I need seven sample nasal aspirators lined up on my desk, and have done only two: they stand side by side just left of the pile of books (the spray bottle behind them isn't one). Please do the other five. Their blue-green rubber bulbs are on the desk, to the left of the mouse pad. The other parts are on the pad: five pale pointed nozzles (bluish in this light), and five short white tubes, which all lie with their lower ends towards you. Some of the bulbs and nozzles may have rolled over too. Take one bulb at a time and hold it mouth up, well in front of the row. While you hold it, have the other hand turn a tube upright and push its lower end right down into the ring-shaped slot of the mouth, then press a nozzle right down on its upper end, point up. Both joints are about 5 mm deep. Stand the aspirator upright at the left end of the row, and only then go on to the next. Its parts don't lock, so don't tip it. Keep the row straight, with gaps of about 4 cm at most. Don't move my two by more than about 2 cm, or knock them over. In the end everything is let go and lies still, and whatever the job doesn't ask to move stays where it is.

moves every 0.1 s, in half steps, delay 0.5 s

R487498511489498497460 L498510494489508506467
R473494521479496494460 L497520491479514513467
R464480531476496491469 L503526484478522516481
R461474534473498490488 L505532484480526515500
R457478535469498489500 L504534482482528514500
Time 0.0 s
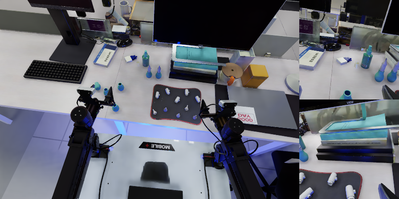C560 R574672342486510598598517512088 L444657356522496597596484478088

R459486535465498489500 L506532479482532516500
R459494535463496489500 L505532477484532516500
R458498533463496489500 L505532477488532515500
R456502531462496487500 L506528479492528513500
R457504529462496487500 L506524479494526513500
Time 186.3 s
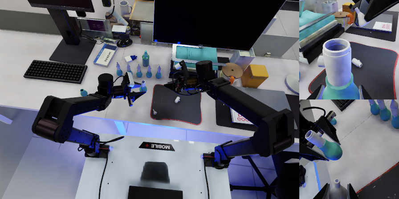C560 R518659356411539523542552574020 L495667359595515525526501403038

R458466495534474527490
R458468495534474527490
R462468494534474527490
R468472492532478525490
R480478492523484518490
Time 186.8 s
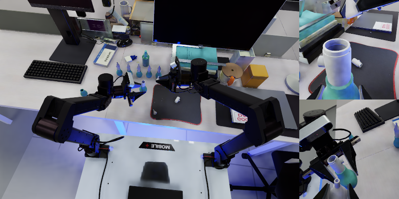C560 R507653359402517512518539590019 L495667359595515525526501403038

R483482493522486516490
R483484493522486516490
R482488491520486515490
R489488493514490510490
R491488492514492510490
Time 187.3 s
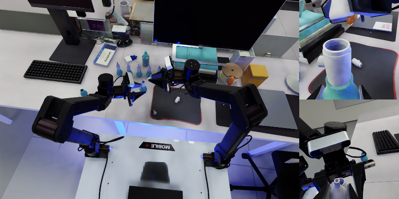C560 R499651359400498497496521598019 L495667359595515525526501403038

R489492493516490511490
R491494492514492510490
R493492492511494507490
R496490493511494507490
R496494495508496506490
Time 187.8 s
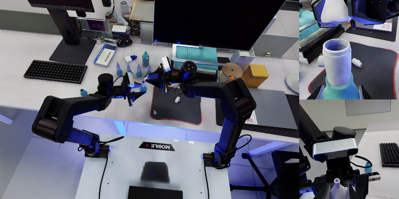C560 R495650359401490487487510599019 L495667359595515525526501403038

R498494494506496504490
R499492496505498503490
R499492496
R499494496
R499492496
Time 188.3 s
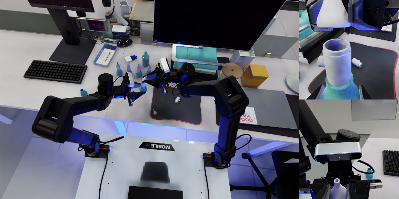C560 R493651358403486482482502598019 L495667359595515525526501403038

R499492496
R499492496
R501492497
R501492497
R501492497
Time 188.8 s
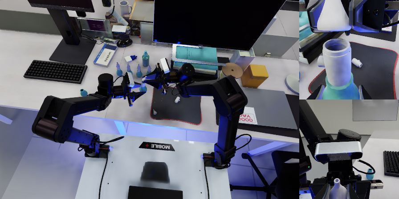C560 R493651358403486481481502598019 L495667359595515525526501403038

R501492497
R501492497
R499492498
R499494498
R499496498
hold
R499496498
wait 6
R500506500
R500512500499500503490
R500514500
R501516502
R499512503
R499512503
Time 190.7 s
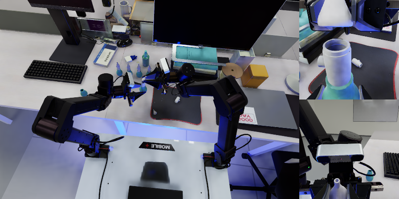C560 R492650358403485481481500598019 L495667359595515525526501403038

R499512503
R499510503
R499510503
R499510503
R501510502
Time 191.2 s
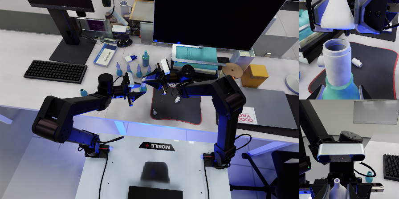C560 R493651357403484480480498598019 L495667359595515525526501403038

R501510504
R499508504
R499506504
R499506504
R499506504
R499506504
R501504504
R501504504
R501502502
R501504502
R501504504
R501502504
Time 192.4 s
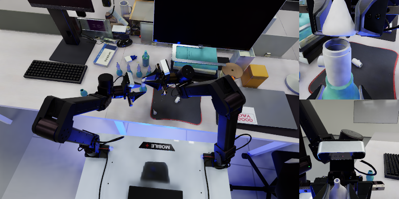C560 R492652357403484480480499598019 L495667359595515525526501403038

R501502502
R499504503
R499504504
R499506504
R497506503
R494504502
R492502503
R492504503
R492506503
R494506502
R497506503
R499508503
R497510503503502484490
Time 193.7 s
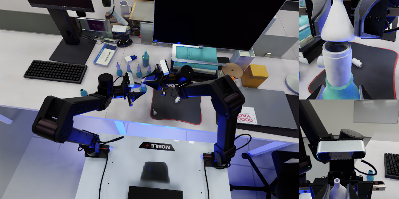C560 R492652357403484480480500598019 L495667359595515525526501403038

R496512501507502470490
R497514499506500462490
R497516499508498460490
R499520496508498460490
R502522493508500460490
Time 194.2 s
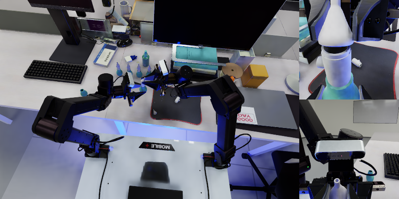C560 R491652357403485481481499598019 L495667358595516525526501403038

R503518491506500475490
R504516492502500487490
R506512498
R506510500
R506506500
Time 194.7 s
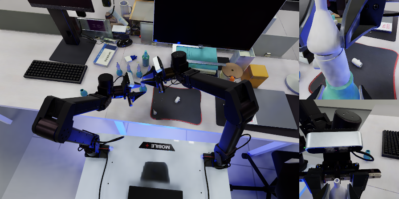C560 R490653359403514482482499598019 L495667359595515526526501403038

R504502501
hold
hold
R503504501
R503502501
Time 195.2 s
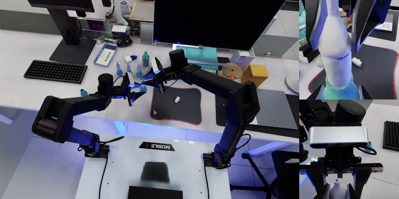C560 R491654358404522482481497598019 L494668359595516526526501403038

hold
hold
R503504501
R503504501
hold
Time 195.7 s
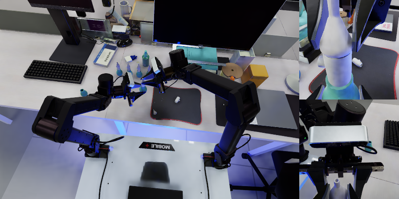C560 R491654357404522482481498598019 L494667359595516526526501403038

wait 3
R500502500498500501523
R500502500500500500523
R499500498500500500517
R499496496 L499504503
R499496496 L499504503
R498494494 L499506503
R498494494 L499506504
R521488499 L499506504
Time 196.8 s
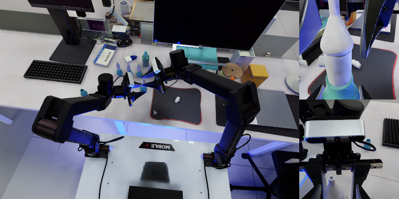C560 R492654358404523483482498598040 L495667358596514524524502403038

R541484503 L497506505
R540482501492506501500 L477500525498484501490
R526482496486516496500 L456494546498472501490
R513486494486516496500 L456492546498472501490
R511490501488518496500 L456492546496472501490
R513494502485520494500 L450488552496470501490
R514492504486520496500 L448488553496470501490
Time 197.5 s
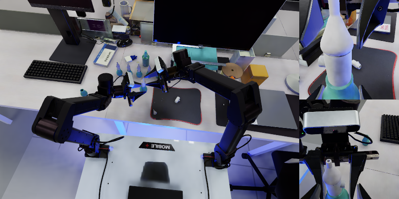C560 R497655360404525485485500599041 L494666359596514525525502403038

R514494504486520496500 L448492553494470502490
R514496504485522494500 L445494556494470500490
R513496502485520494500 L446494554496470499490
R513498502485520494500 L446498554496470499490
R515504499484522495500 L443500557496470501490
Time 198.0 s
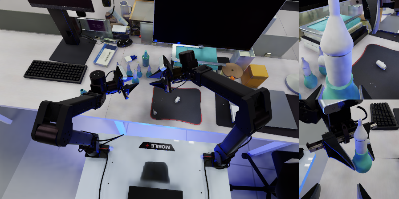C560 R501654359405531498501512599041 L484663370588514545545503411038

R513504500484520495500 L445502556498470501490
R513502500485520494500 L446508554498470501490
R513504500485520494500 L443514557497468499490
R512504498485520494500 L444512554497470499490
R512508498484520495500 L444518554498470501490
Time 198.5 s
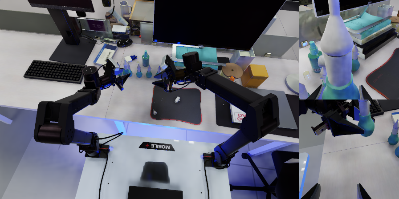C560 R506655360408539511521522595041 L471660382576515563563501423038

R512508498484522495500 L444524554500468500490
R511508501485520494500 L447528549500470500490
R511508501485522494500 L448532547500470500490
R513510500484522495500 L448538547500468500490
R512508498486520496500 L451540543500468500490
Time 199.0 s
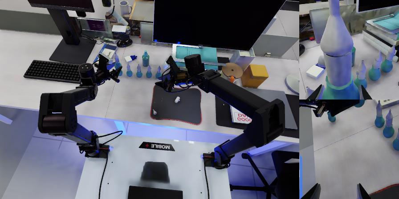C560 R510658360415548522540530587041 L459663394561516578579500438038

R513512500485522494500 L454546540502468499490
R513514500483524493500 L458552537502468499490
R510510499485520494500 L465548528502472499490
R515512499484524495500 L470548525502482499490
R517514501481530494500 L472554524502490499490
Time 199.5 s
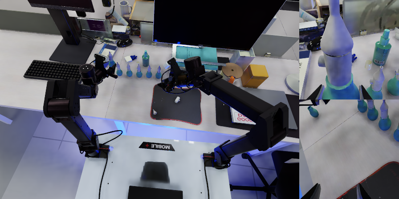C560 R514662360424558531558536573041 L448672405542518589590500457038

R520518502480534492500 L478560516502494499490
R518518503480532492500 L484552509
R508508504488520496500 L491528505
R509514503486522496500 L494520502
R511518503484526495500 L494522500
